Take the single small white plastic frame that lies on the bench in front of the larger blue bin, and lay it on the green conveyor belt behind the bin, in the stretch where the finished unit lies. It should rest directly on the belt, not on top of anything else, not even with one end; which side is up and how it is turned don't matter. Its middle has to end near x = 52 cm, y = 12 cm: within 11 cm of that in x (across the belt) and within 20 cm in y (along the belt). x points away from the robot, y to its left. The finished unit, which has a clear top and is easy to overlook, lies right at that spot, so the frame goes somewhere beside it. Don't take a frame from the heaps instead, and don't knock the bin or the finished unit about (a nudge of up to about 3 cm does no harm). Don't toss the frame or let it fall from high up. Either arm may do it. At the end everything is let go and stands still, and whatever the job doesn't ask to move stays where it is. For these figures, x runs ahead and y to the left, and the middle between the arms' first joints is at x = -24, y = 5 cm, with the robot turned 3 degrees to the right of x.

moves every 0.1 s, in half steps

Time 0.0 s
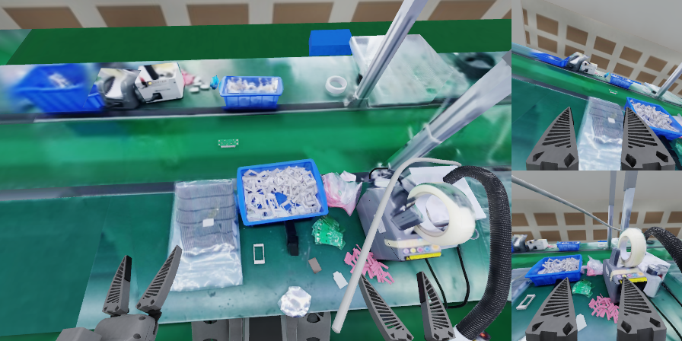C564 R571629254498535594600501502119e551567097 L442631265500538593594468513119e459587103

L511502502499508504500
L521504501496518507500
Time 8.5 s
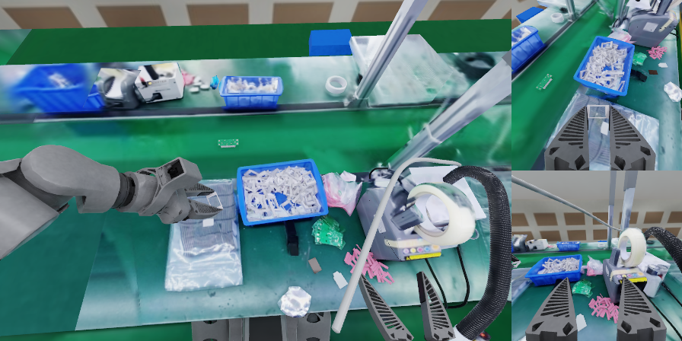C564 R571629254498535594600501502119e551567097 L471643300545587522547499412050e387564215

L474506572500484500500
L476510572500484500500e516492533
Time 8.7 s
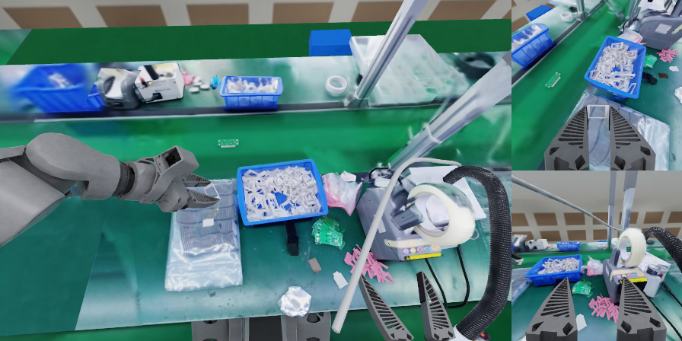C564 R571629254498535594600501502119e551567097 L468644307543587524552498415050e389564218

L476510572500486500500e516490533
L479504581504486501500
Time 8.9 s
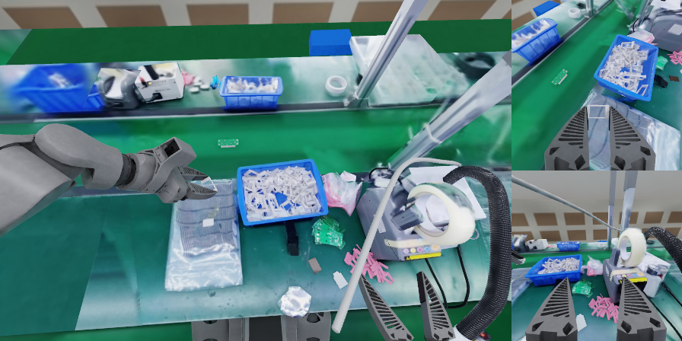C564 R571629254498535594600501502119e551567097 L465645314542587526557498418050e390563221

L482508580504484501500
L483516574502484500500
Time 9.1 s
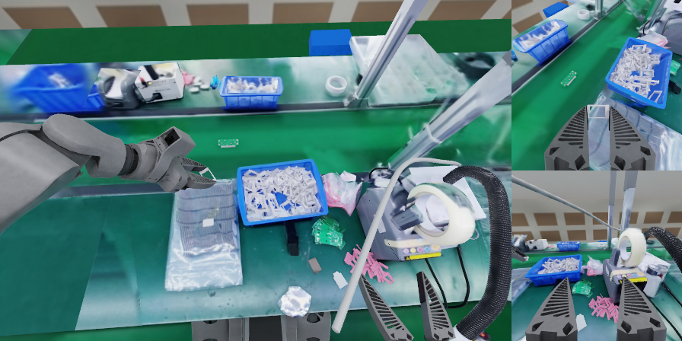C564 R571629254498535594600501502119e551567097 L464646321540587529561498421050e393564225

L480522571500484500500
L482526572500484502500
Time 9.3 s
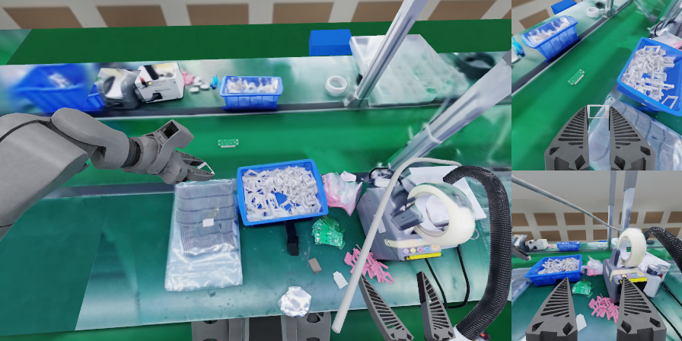C564 R571629254498535594600501502119e551567097 L461649327538587531566498425050e395565228

L487524573502484501500
L488530569502486500500
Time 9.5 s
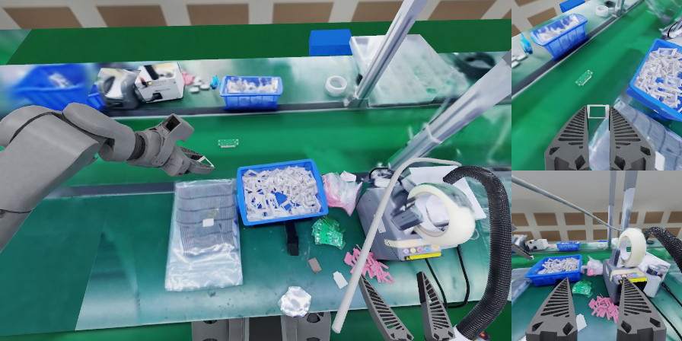C564 R571629254498535594600501502119e551567097 L459651334536587533570498429050e399566231

L487538565502486500500e532504531
L488538561502486500500
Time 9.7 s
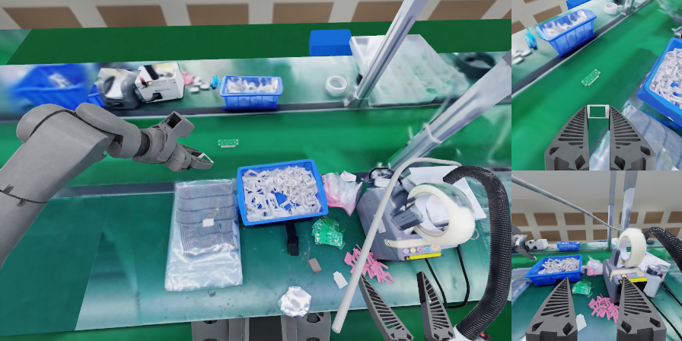C564 R571629254498535594600501502119e551567097 L458655340535587535574498432050e402567234

L496520542502492500500
L498524527
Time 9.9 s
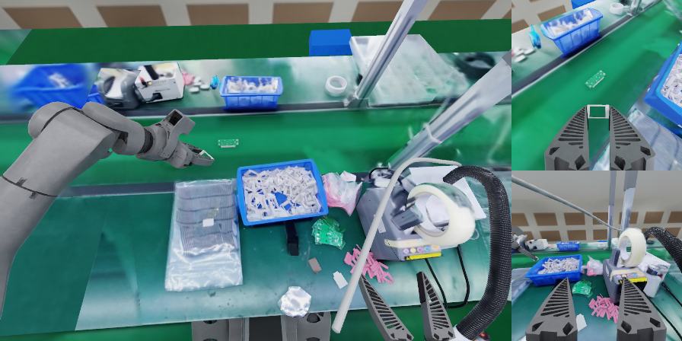C564 R571629254498535594600501502119e551567097 L457657343534587536575498434050e404567236

L495530524
L496530519
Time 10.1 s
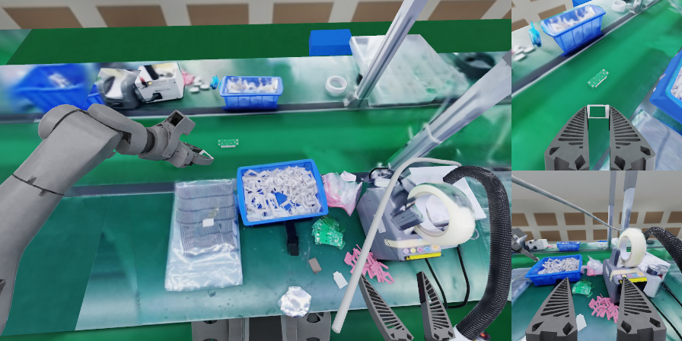C564 R571629254498535594600501502119e551567097 L456660345534587536575498434050e405568237

L500524516
L499520515
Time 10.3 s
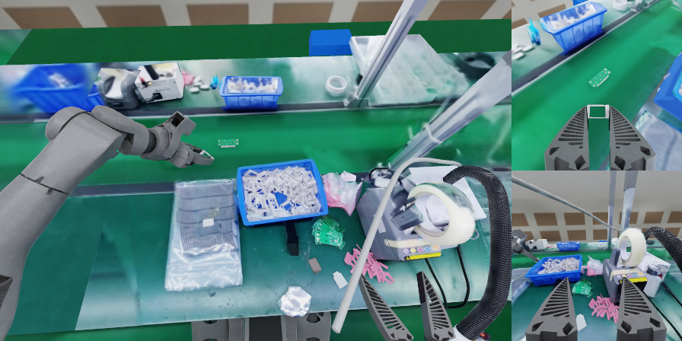C564 R571629254498535594600501502119e551567097 L456663346534587536575498434050e406568238

L499516513
L498512511
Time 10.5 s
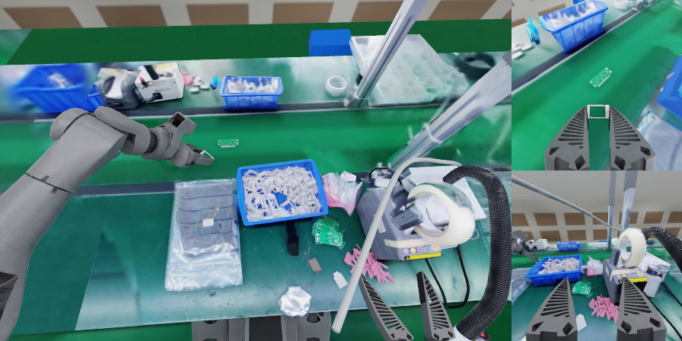C564 R571629254498535594600501502119e551567097 L456664347534587536575498434050e407568239

L500512508
L500512508
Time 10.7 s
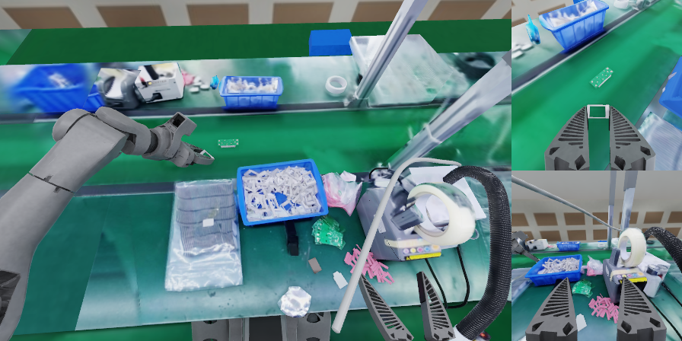C564 R571629254498535594600501502119e551567097 L456665348534587536575498434050e408568239

L500512508
L500512508
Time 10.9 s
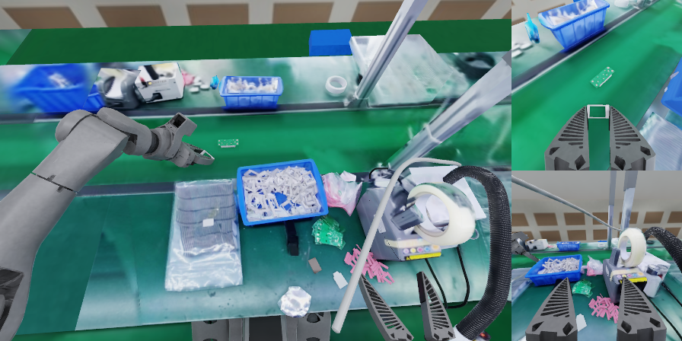C564 R571629254498535594600501502119e551567097 L456666348534587536575498434050e408569240

L499508506
L501504504
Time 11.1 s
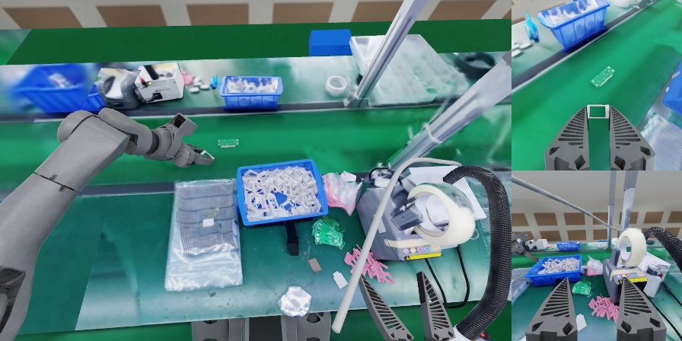C564 R571629254498535594600501502119e551567097 L456666349534587536575498434050e409569240

hold
hold
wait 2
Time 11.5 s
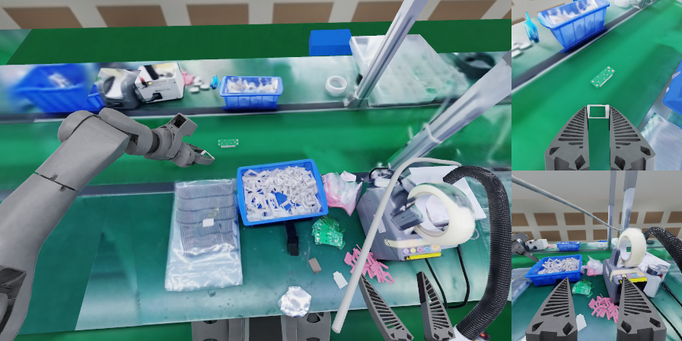C564 R571629254498535594600501502119e551567097 L456666349534587536575498434050e409569240

hold
hold
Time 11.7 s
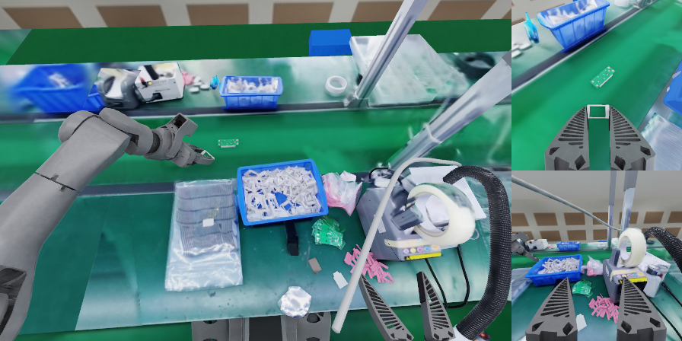C564 R571629254498535594600501502119e551567097 L456667349534587536575498434050e409569240

hold
L500500500500500502524
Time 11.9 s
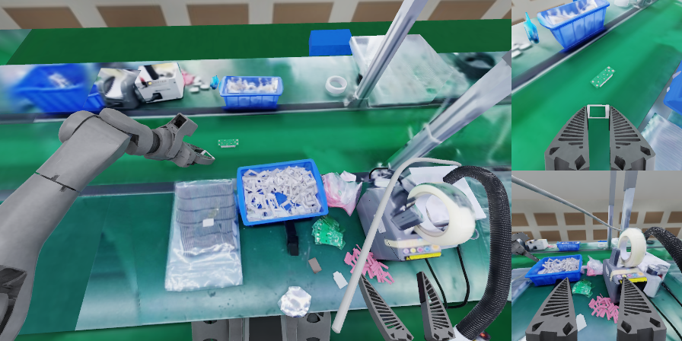C564 R571629254498535594600501502119e551567097 L456667349534587536575498434054e409569240

L500500500500500500524
L498500500500500500516
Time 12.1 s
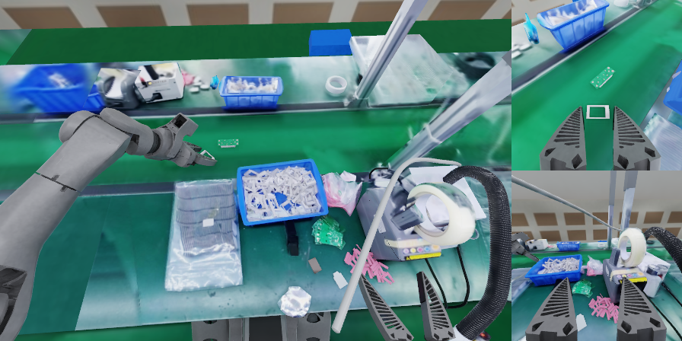C564 R571629254498535594600501502119e551567097 L456666349534587536575499434071e409569240

L498502499
hold
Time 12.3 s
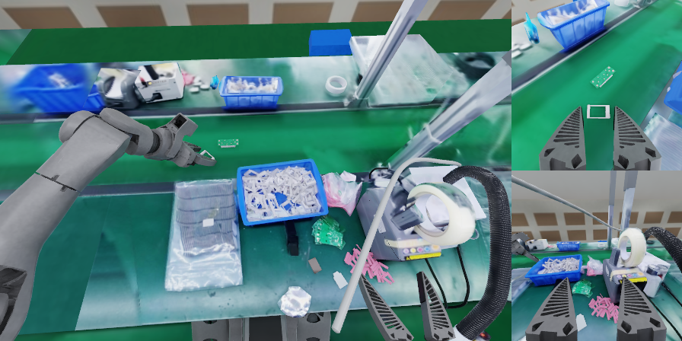C564 R571629254498535594600501502119e551567097 L456666349534587536575499434072e409569240

hold
hold
L495468495
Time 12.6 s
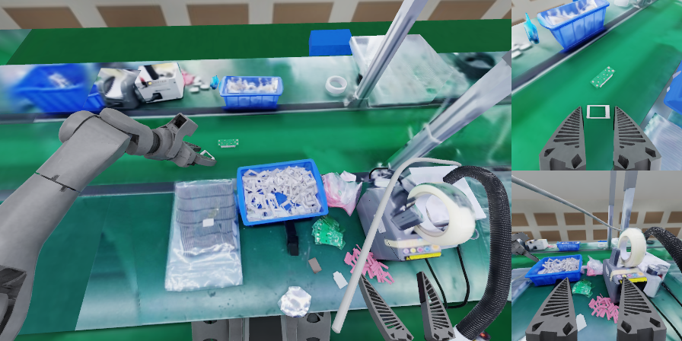C564 R571629254498535594600501502119e551567097 L456666349534587536575499434072e408568240

L491434490
L487402487
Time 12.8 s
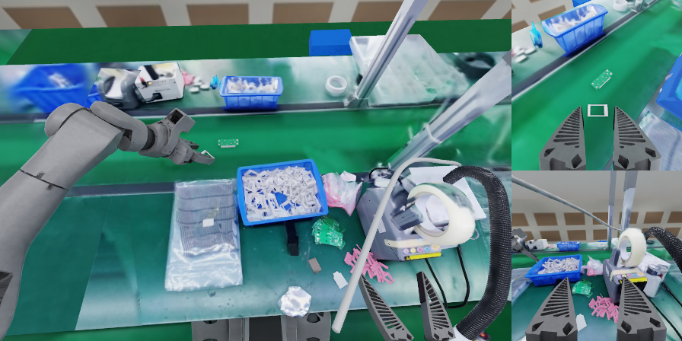C564 R571629254498535594600501502119e551567097 L455659347534587536575499434072e406566239

L482392484
L487430491
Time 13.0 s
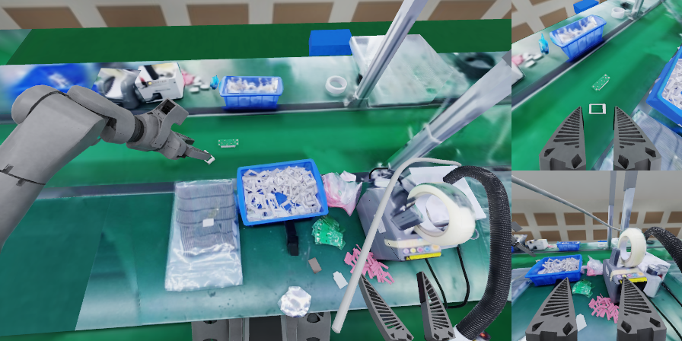C564 R571629254498535594600501502119e551567097 L453650346534587537575499434072e404562237

L494472499
L501496498
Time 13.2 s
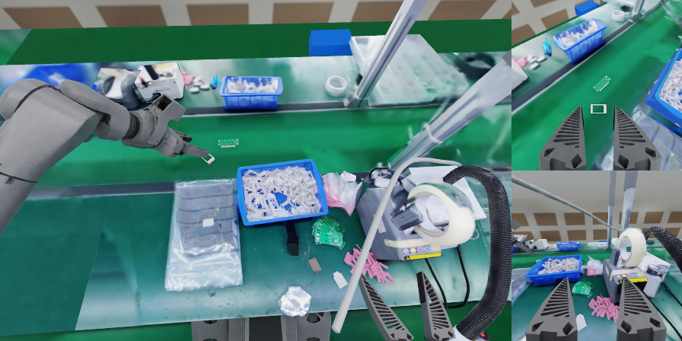C564 R571629254498535594600501502119e551567097 L453648346533587537575499434072e403561237

hold
hold
hold
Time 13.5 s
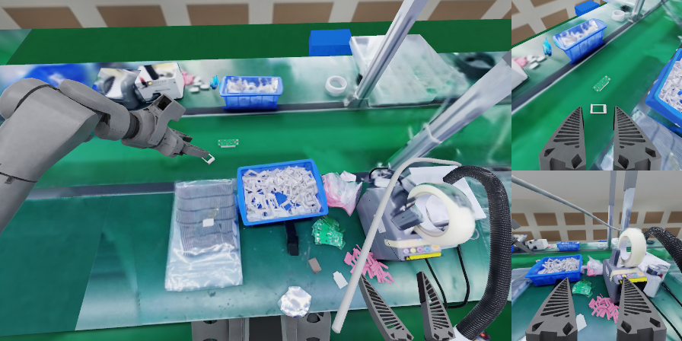C564 R571629254498535594600501502119e551567097 L453648346533587537575499434072e403561237

hold
hold
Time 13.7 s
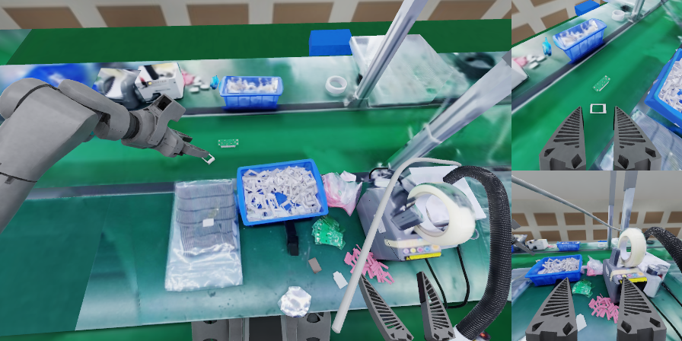C564 R571629254498535594600501502119e551567097 L453648346534587537575499434072e403561237

hold
hold
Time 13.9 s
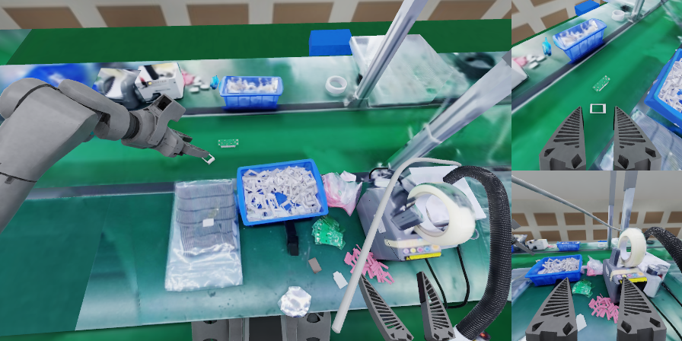C564 R571629254498535594600501502119e551567097 L453648346534587537575499434072e403561237

hold
hold
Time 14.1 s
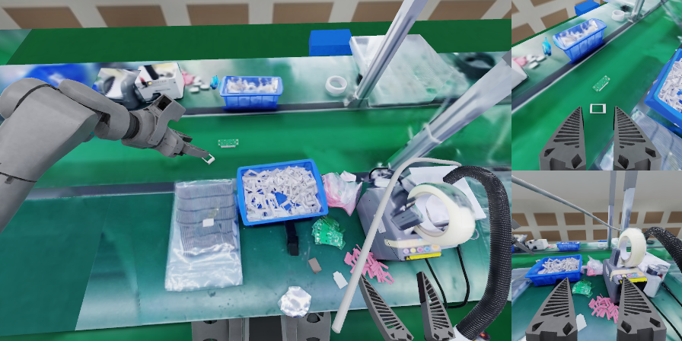C564 R571629254498535594600501502119e551567097 L453648346534587537575499434072e403561237

hold
hold
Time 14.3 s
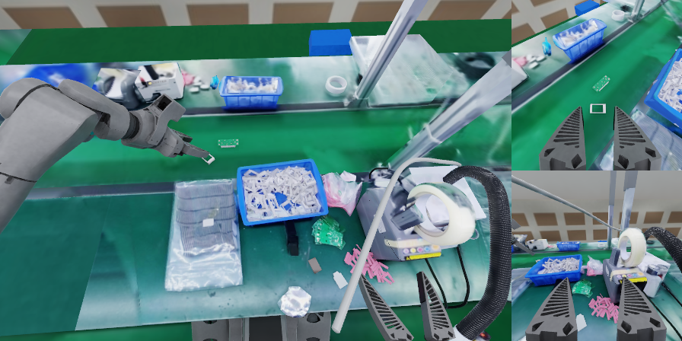C564 R571629254498535594600501502119e551567097 L453648346534587537575499434072e403561237

hold
hold
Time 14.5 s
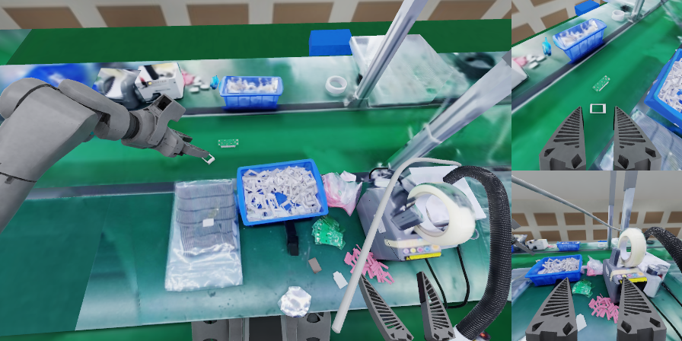C564 R571629254498535594600501502119e551567097 L453648346534587537575499434072e403561237

hold
hold
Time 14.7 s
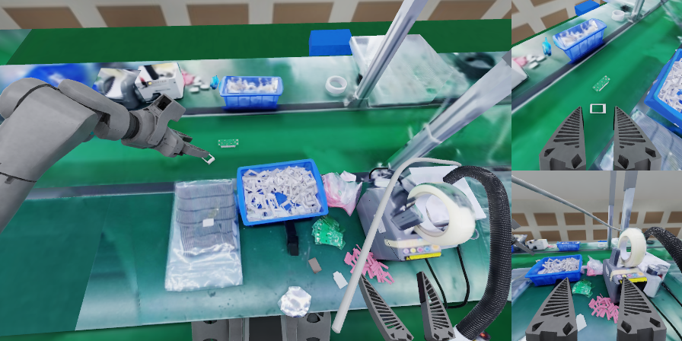C564 R571629254498535594600501502119e551567097 L453648346534587537575499434072e403561237

done
